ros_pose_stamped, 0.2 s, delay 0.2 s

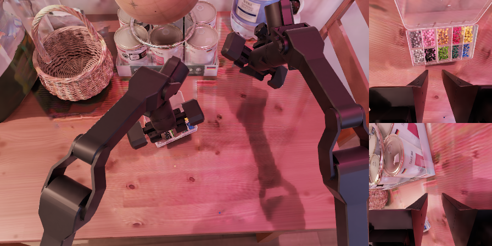R 573 -157 118, 40 41 -82, -24 -82 -52, 23. L 410 36 53, 1 -13 -99, 31 -94 13, 23. Camera 53 17 788, 47 -2 -88, -5 -100 0
right_pose: {position: {x: 0.5733, y: -0.1571, z: 0.1183}, orientation: {x: -0.938, y: 0.175, z: -0.169, w: 0.248}}
right_gripper: {position: 0.0231}
left_pose: {position: {x: 0.4098, y: 0.0358, z: 0.0526}, orientation: {x: 0.985, y: 0.157, z: -0.007, w: 0.065}}
left_gripper: {position: 0.0227}

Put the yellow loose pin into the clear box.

right_pose: {position: {x: 0.5732, y: -0.1571, z: 0.1181}, orientation: {x: -0.938, y: 0.175, z: -0.169, w: 0.248}}
right_gripper: {position: 0.0238}
left_pose: {position: {x: 0.3425, y: 0.0256, z: 0.0233}, orientation: {x: 0.999, y: 0.044, z: 0.004, w: -0.006}}
left_gripper: {position: 0.0235}
